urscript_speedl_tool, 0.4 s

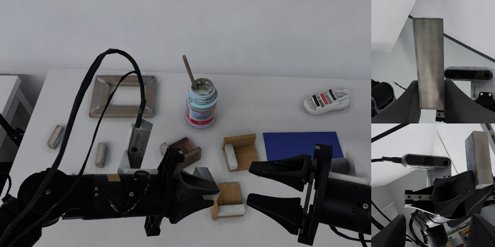R 97 405 176, -92 20 32, 3 88 -47, 47. L 30 462 187, 91 38 18, 26 -85 46, 16. Camera 762, 0 83 56, 100 0 0

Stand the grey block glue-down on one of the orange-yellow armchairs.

speedl(in_tool([0.000, 0.000, 0.000, 0.00, 0.00, 0.00]), a=5) # right
rq_move(122) # right
speedl(in_tool([-0.110, 0.071, -0.051, -0.40, -0.25, 0.02]), a=5) # left
rq_move(255) # left
